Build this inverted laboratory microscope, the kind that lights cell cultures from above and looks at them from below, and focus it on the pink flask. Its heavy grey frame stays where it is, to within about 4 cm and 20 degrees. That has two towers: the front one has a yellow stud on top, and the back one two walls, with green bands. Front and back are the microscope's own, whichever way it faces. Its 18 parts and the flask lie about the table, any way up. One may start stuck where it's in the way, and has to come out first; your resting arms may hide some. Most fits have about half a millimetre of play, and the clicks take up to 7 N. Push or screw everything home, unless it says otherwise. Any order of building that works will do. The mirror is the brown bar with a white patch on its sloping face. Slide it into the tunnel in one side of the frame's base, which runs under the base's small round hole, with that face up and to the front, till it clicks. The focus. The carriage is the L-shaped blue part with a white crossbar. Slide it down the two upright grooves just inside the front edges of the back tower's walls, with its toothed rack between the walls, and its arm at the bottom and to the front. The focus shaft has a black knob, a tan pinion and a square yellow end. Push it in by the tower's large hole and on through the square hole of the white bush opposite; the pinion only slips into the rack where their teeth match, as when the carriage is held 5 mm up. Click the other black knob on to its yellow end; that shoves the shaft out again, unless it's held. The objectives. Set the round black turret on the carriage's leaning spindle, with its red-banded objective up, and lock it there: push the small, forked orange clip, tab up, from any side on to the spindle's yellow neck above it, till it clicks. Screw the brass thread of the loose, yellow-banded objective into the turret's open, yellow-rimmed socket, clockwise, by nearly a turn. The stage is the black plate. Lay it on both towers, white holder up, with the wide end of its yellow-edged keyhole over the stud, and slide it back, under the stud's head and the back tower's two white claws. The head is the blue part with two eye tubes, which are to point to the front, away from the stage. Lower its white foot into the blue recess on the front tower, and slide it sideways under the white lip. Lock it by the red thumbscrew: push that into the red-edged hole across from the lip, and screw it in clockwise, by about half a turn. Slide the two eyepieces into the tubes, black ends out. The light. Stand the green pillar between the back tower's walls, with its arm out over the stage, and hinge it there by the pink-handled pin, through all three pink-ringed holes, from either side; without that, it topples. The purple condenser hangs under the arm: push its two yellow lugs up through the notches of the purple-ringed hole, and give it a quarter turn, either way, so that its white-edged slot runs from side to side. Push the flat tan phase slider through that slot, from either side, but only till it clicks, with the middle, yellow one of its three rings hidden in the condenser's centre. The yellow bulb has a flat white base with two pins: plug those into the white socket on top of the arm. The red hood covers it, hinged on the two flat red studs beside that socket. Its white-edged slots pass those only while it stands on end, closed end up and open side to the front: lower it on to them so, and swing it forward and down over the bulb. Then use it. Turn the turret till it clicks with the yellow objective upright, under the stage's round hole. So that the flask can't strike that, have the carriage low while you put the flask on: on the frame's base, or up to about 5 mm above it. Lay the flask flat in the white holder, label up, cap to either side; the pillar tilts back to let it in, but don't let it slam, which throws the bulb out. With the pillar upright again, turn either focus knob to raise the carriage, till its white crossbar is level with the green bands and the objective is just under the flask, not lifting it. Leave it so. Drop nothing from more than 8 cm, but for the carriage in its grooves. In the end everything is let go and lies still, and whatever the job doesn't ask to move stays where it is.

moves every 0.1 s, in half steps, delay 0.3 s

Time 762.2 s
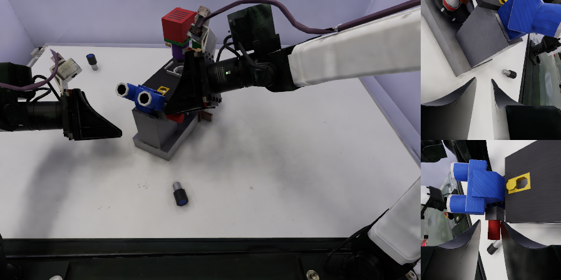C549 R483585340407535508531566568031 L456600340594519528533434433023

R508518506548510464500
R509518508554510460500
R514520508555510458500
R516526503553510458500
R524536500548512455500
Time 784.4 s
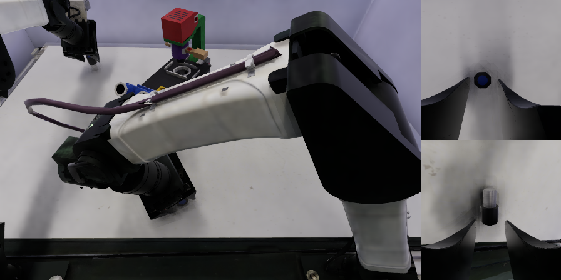C549 R491617306520589541584463540044 L409610428499571570600499503044

R491504511 L498500506
R491504511 L498500506
R493504512 L497502503
R493504510 L497502503
R496502509
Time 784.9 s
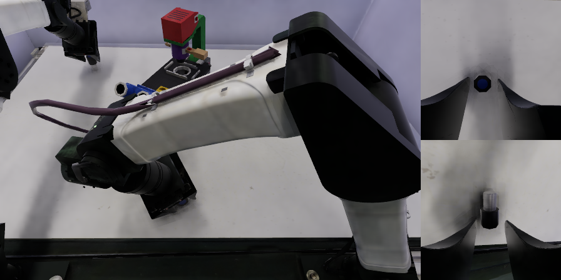C549 R492618306519589541584463540044 L409611429499571571600499503044

R498502506
R498504504
hold
R500502500500500500460 L500500500500500500460
R500502500498500499460 L500500500500500500460
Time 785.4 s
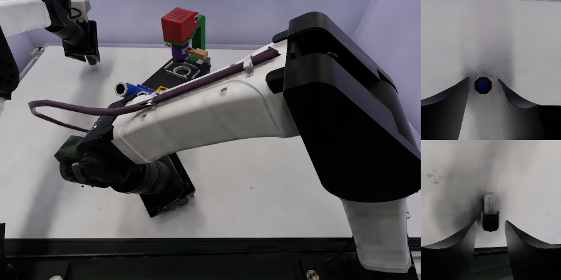C549 R491618308518588543584463540045 L409611429498571571600499504044

R500500500498500499468 L500500500500500500467
R498500499498500499474 L500500500500500500476
R498500499499500502474 L500500500500500500476
R498500499499500502474 L500500500500500500476
hold
